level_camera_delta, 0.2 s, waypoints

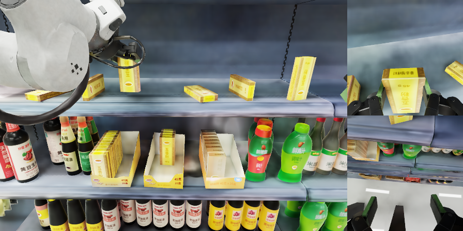R 411 130 429, -2 87 50, 99 -3 11, 86. L -137 76 638, 24 39 89, 97 -4 -25, 56. Camera 520, 0 37 93, 100 0 0

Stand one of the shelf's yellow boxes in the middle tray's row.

R447483511513470489500 L507480442472488475487
